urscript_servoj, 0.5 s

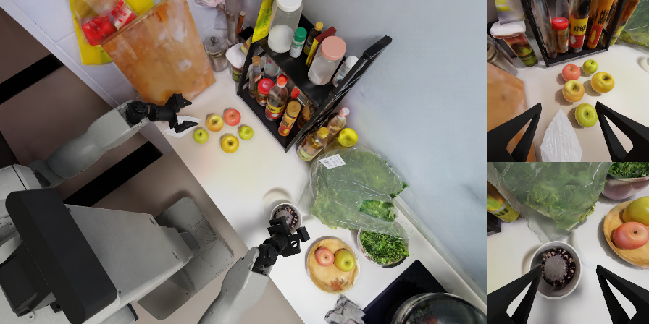R joints 16 -20 9 122 -59 -45 -51, 470 -235 113, 67 -7 -74, -25 -96 -14, 89. L joints -29 27 16 -121 16 38 25, 445 347 153, 76 -29 -58, -36 -93 -1, 89. Camera 341 -112 1110, 14 18 -97, 79 -62 0
servoj([0.2851, -0.3442, 0.1597, 2.1319, -1.0227, -0.7771, -0.8910]) # right
rq_move(3) # right
servoj([-0.5139, 0.4712, 0.2731, -2.1177, 0.2861, 0.6617, 0.4300]) # left
rq_move(3) # left

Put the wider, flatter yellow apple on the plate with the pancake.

servoj([0.1444, -0.3877, 0.4721, 2.1090, -0.8731, -0.8466, -0.7603]) # right
rq_move(0) # right
